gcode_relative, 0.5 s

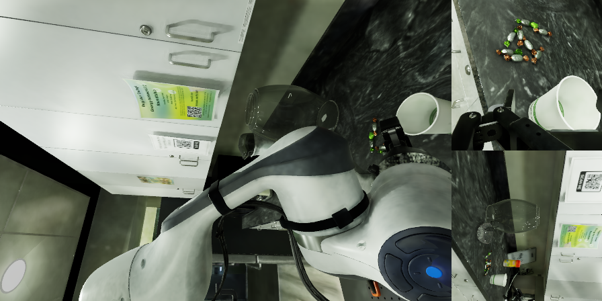R 366 -294 150, 65 43 -63, 76 -46 46, 88. Camera 131 -597 552, 54 83 -13, 0 -16 -99

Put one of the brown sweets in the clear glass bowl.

G91 G1 X7.3 Y38.3 Z4.7 A-10.5 B3.1 C17.3 S88.0
